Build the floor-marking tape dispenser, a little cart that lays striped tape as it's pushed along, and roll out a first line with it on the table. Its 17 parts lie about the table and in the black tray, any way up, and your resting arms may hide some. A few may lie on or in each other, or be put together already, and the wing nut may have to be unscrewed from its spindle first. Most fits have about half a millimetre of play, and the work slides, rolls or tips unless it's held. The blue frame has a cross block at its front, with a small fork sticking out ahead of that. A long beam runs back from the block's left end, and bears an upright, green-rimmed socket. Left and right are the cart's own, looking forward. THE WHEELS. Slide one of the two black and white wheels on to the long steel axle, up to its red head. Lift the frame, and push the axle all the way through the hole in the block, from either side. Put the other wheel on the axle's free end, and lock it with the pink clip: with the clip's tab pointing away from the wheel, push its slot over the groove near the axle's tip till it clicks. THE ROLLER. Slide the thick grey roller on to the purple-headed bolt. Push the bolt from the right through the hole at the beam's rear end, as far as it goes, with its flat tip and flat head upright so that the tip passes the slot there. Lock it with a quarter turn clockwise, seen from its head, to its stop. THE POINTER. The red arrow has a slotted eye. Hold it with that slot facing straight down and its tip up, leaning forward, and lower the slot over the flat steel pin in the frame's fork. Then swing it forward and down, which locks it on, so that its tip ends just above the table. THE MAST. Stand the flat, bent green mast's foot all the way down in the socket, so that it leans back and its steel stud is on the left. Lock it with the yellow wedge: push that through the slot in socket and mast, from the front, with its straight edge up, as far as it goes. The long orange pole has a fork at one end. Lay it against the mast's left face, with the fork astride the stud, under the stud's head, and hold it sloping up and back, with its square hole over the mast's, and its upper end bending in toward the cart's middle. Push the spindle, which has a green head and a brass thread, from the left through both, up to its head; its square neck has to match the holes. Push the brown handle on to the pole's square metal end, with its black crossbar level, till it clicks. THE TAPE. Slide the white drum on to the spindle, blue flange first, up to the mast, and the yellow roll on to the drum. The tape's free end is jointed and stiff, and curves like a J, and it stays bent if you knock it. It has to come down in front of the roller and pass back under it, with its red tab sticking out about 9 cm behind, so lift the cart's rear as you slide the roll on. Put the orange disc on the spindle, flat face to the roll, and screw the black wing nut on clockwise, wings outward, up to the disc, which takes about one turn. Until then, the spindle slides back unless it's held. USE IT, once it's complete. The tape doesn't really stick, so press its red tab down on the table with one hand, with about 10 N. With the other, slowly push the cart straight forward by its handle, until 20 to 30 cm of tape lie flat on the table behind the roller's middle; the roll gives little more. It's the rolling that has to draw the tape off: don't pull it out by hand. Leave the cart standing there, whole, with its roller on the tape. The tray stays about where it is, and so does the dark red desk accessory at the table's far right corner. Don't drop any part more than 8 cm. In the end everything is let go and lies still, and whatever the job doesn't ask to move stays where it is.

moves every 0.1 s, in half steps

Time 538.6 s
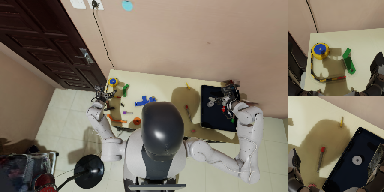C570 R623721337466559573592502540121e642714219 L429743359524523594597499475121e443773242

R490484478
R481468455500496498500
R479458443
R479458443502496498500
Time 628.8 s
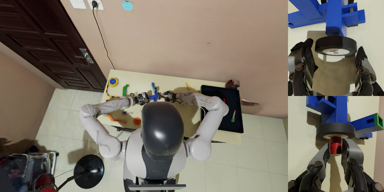C570 R536798360414545521484435574020e612703307 L506798352579550535526525407069e406715294

L511502504
L509500502
hold
hold
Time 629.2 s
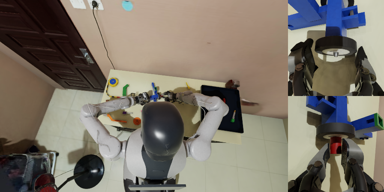C570 R536798360414545521484435574020e612703307 L508798352579550535526525407069e407716294

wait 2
L504500501
L511502502
L515500503
L515502505
L509500502
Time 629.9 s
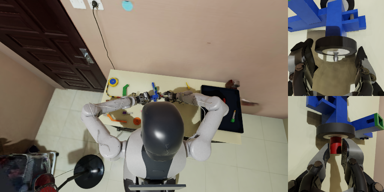C570 R536798360414546522484435574020e612703307 L510799353579551535526525407069e408716295

L504500501
L504498499
L504498499
L504498499
L504498499
L504498499
L504498499
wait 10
L504498499500502500514
L504498499500502500512
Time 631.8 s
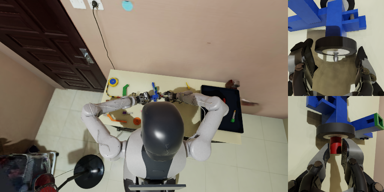C570 R536798360414545521484435574020e612703307 L510799353579551535525525407074e408716296

L504498499500502500510
R503502506
R503502506
R503502504
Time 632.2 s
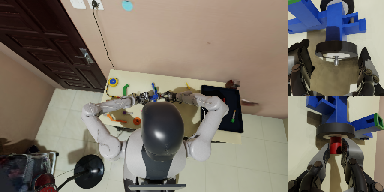C570 R536798359413545521484435574020e612703307 L510798353579550535525525406080e409716296

hold
R503500504
L496500499
L478488490
L458476484
L450472471494496503500
L453472458491496504500
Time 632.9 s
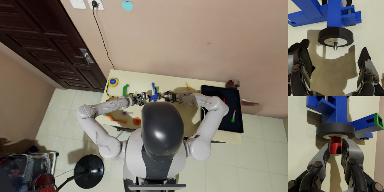C570 R536798360413545521484435574020e612703307 L503794349578553534525523406080e402712290

L461478446487496505487
L464486442483494507487
L469486437479494508481
L469486437479494508488e464490448
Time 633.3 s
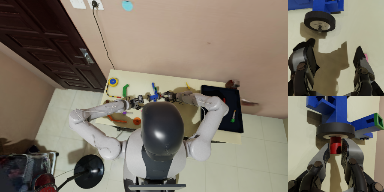C570 R536798360414545521484435574020e612703307 L496791337573561530528512405061e395707282

L473486444483494507483e467494447
L478488451487494505489
L482490461488496502493
L490494478492498502500
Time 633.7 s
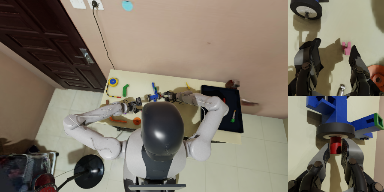C570 R536798360414546521484435574020e612703307 L492790328571566526531505405047e390706275

L490496481494498503489
L490496480494498503489
L490494480494498501493
L490496481494498501500
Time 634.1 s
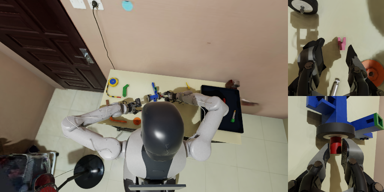C570 R536798360414546521484435574020e612703307 L490789325569568524532501405036e389705272

L493498483494498503500
L493498485
L493496485496498501500
L491498485
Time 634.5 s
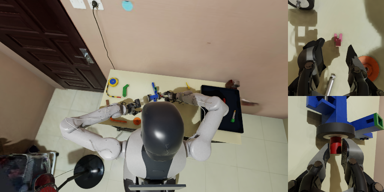C570 R536798360414546521484435574020e612703307 L489788322568570523533499406036e388704270

L496498491
L499500496
hold
hold
L508522500
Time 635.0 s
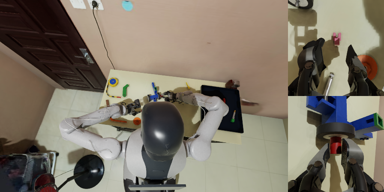C570 R536798360414546521484435574020e612703307 L489789322568570523533499406036e388704270

L515542503498500500500
L514542499
L510534500
L510530500
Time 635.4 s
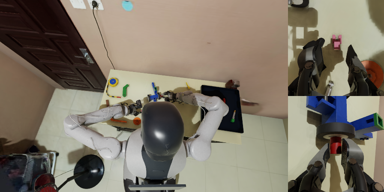C570 R536798360414546521484435574020e612703307 L491796322568570523533498406036e390707275

L508528500
L506520499
L504516501
L504516501
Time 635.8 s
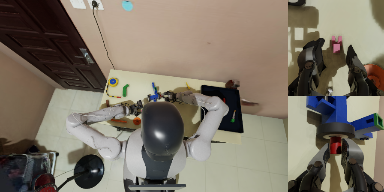C570 R536798360414546521484435574020e612703307 L493799323568570522533498406036e392709277

L504516501
L504516499
L504516501
L504512499
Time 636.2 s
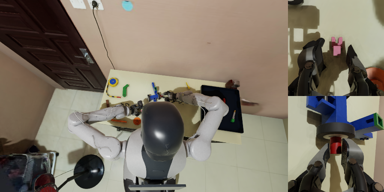C570 R536798360414546521484435574020e612703307 L494802323568570522533498406036e393710279

L502506500500498502464
L500504500500498502464
L501502496498500500478
L501502496498502500490
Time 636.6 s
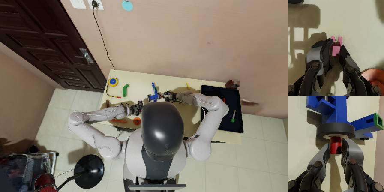C570 R536798360414546521484435574020e612703307 L494802323567570523534499406012e393710280

L502500498500502500490
L500502500500500500490e497508494
Le497508493
hold
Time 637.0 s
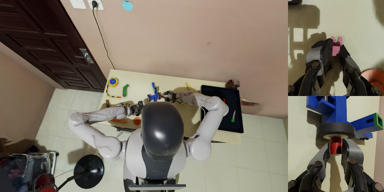C570 R536798360414546521484435574020e612703307 L494802323568570522533498406012e393711279

L496502501
L496502501
L496502501
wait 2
L498468500
L498434502498498500490
L508420511490486492490
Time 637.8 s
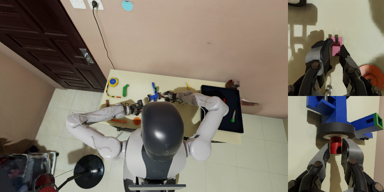C570 R536798360414546521484435574020e612703307 L493795323567571522536495407012e391709276

L509430515481478487490
L507450513479474486490
L509460513479472486490
L508470511477472486490
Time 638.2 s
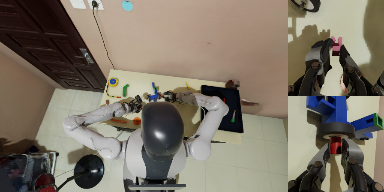C570 R536798360414546521484435574020e612703307 L494786326569569524552476418012e390707274

L508472511477474486490
L508476511475474486490
L508478511475474486490e497512493
L507482513477474488490e498514492
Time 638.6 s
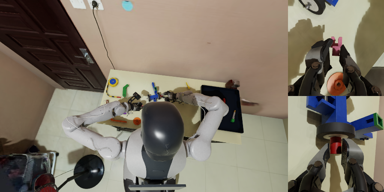C570 R536798360414546521484435574020e612703307 L495782328570567525564458436012e389707273

L505486513477472488490
L506490511475472486490
L506490511475472486490
L505494513477472488490
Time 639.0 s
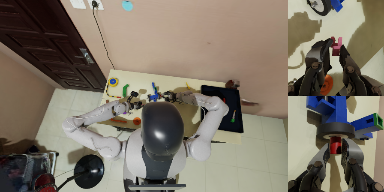C570 R536798360414546521484435574020e612703307 L496780330570566527570443456012e389709272

L507494513477472486490
L508494511475472486490
L509494513475474486490
L510492512477474486490
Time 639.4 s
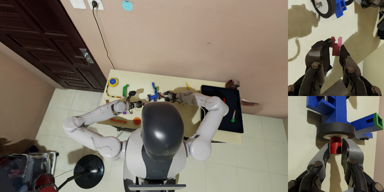C570 R536798360414546521484435574020e612703307 L496780333571564530570431482012e389710272

L507494513477472488490
L508494511475474488490
L510494508475474486490
L510494510477472486490e502518500
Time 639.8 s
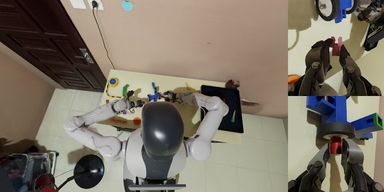C570 R536798360414546521484435574020e612703307 L497779336569564534563424513012e390712273

L508496511477472488490
L510494508475474486490
L512492508475474486490
L508494511477474488490
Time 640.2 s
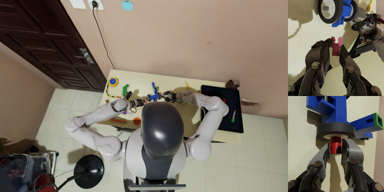C570 R536798360414546521484435574020e612703307 L498778338568564536551423539012e390714273

L508494511477474488490
L508494511475474486490
L510494510475474486490
L508498511475472488490
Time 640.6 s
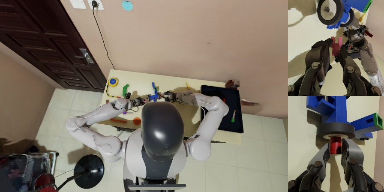C570 R536798360414546521484435574020e612703307 L498777340567564538536428559012e391716273

L508500511477472488490
L508502511477474486490e507524503
L508506509475474486490e509524504
L508510511475472486490
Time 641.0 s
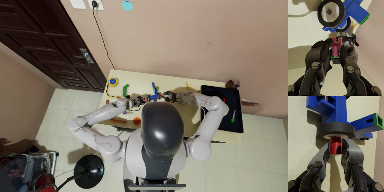C570 R536798360414546521484435574020e612703307 L499779343564565540513439578012e393720274

L510510510475474488490
L508514511475474488490
L508514511475474486490
L508520509475474486490
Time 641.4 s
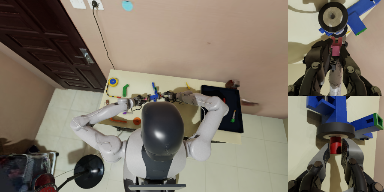C570 R536798360414546521484435574020e612703307 L500782346562567541491454588012e394723276

L508522511475472488490
L508522509484482493490
L508520509493494497490
L505518507
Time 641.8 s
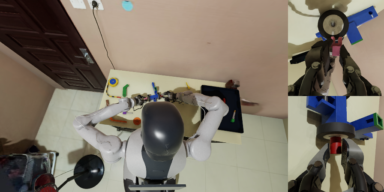C570 R536798360414546521484435574020e612703307 L500786348561568542479463591012e396726278

L507514505498498498490
L507514503497498496490
L507514503
L505516503496498499490
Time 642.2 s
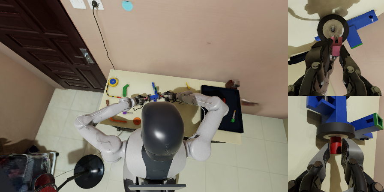C570 R536798360414546521484435574020e612703307 L501789349561568541477465591012e397727278

L506510501
L504504499e504512497
L504502497e504510497
L504500499
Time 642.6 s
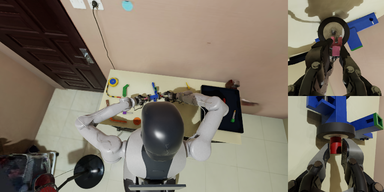C570 R536798360414546521484435574020e612703307 L501790349561568541477466591012e398729278

L504498499
L504498499
L504498499
L504498499
L504498499
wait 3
L506504499498502498490
L512508498497506496490
L510510500497506496490
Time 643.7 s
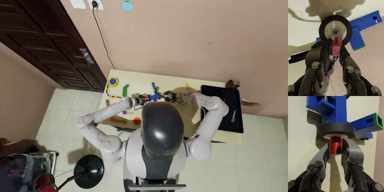C570 R536798360414546521484435574020e612703307 L503791349563567538479468592012e399729279

L504514501
L501514504
L500514502
L498514502
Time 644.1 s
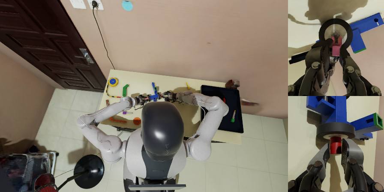C570 R536798360414546521484435574020e612703307 L503793350564567538479468592012e400730280

L498514502
L498510500
L498504500
L500502500
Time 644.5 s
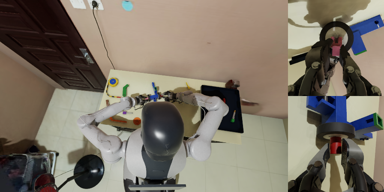C570 R536798360414545522484435574020e612703307 L503794350563568538479468592012e400731280

hold
L500506500
L498508502
L498510502
L498512502
L498512502
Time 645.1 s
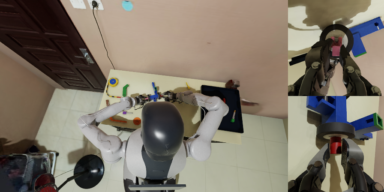C570 R536798360414545522484435574020e612703307 L503796351564567538479468592012e401731280

L498512502
L500508500
L500506498
L500506498
L500506498
L500506498
L500506498
L499506496
L499506496
R500500498500500500514 L499506496500500500514
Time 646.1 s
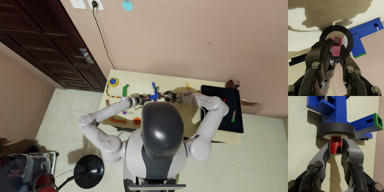C570 R536798360414545522484435574020e612703307 L503796351564567538479468592012e401731280

R500500498500500500509 L499506496500500500514
R500500500500500500512 L495502495498500500511
R503500506502502500505 L491494496
R523490502 L473474485
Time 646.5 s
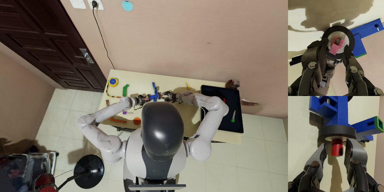C570 R536797359413545521484435574032e612702307 L501795350564567537479469593024e400731279

R540480496e509472492 L457458476
R539482503e505474495 L464464482
R545474502498508500500 L484484493
R554462496496514503500 L497496496
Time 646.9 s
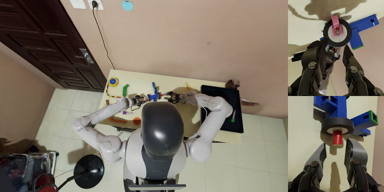C570 R543793357413545522486436575033e615697304 L497790347564567537479468593024e395726275

R549468501498514502500
R547466501494520503500
R555456500491528506500
R551458500493526505500
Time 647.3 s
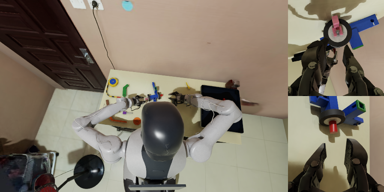C570 R552786355416544532499440580033e624691296 L496790347564567538479468593024e395726275

R551456500493526505500
R557452499493530505500
R551458500495526505500
R549456499493526505500
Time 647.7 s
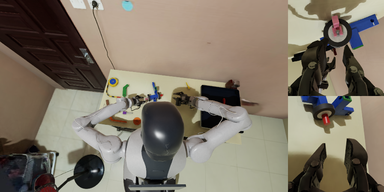C570 R561778354421543543515445582033e632686285 L496790347564567538479468593024e395726275

R551456500493528505500e528470442
R547456501495526507500e522474445
R529474503496514503500
R525480503498512502500
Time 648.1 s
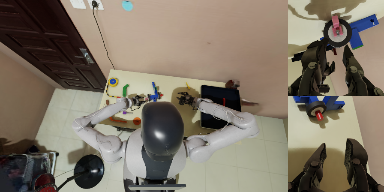C570 R568772353425542551527449582033e635682277 L496790347564567538479468593024e395726275

R527480503498514502500
R529482501496514503500
R523482502496510501500
R519486502498510500500
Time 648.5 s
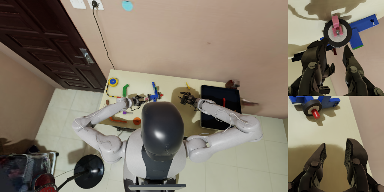C570 R572768352429542556534452581033e637679272 L496790347564567538479468593024e395726275

R517488505500508500500
R515492503498506500500
R515492503498506500500
R515492503500506500500
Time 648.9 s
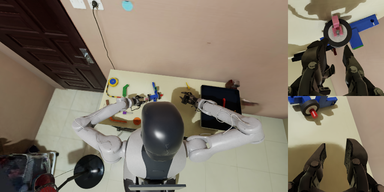C570 R574767352430542557537453580033e637678270 L496790347564568538479468593024e395726275

R515494503500508500500
R513496504498506500500
R509498502
R507498505
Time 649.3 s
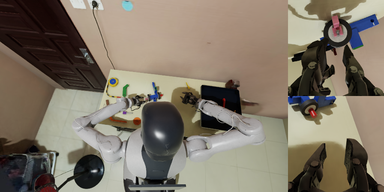C570 R575766352431543559539454580033e637677268 L496790347564568537479468593024e395726275

R505500505
R505500505
R505500505
R507500505
R507500505
R507500505
R507500505
R507500505
R505500503
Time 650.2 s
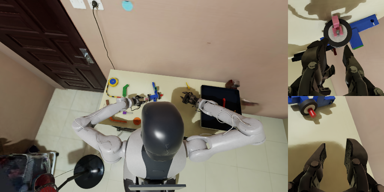C570 R575766352431543559540454579033e637677268 L496790347564568537479468593024e395726275

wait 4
R502500502e500500500
R509498504501502496500e499498496
R520494508503506493500e500494490
R529488513505508493500e501490484
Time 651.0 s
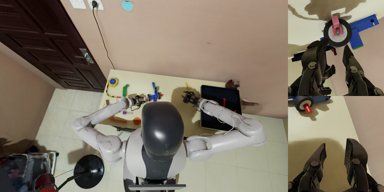C570 R579765354435544561540452578033e637676266 L496790347564568537479468593024e395726275

R540486517504510491500e500488480
R551480521506514487500e501484473
R563474522507518484500e500482467
R572468523507520484500e501482461
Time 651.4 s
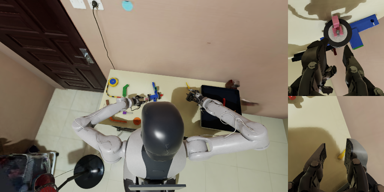C570 R590762358447548570544445571033e637673261 L496790347564568537479468593024e395726275

R581464521507522484500e502484455
R589458519509524484500e501486451
R599452518509528484500e500486445
R606448512509530484500e500490439
